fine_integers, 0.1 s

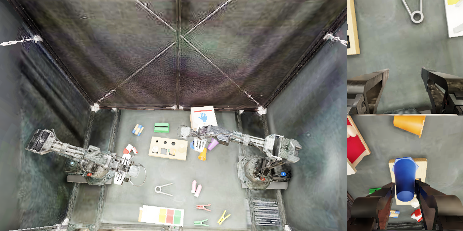R 126 -104 175, 4 25 -97, -99 16 0, 31. L -49 240 150, -6 -33 -94, -98 21 -1, 53. Camera -231 -4 1239, 44 2 -90, 3 -100 -1
12612,-10427,17514,-18992,22338,2454,3139,-4946,23966,14982,17999,-22238,3213,5300

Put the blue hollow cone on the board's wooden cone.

12725,-6882,18942,-19832,21584,2665,0,-4939,23984,14962,18004,-22250,3196,5300
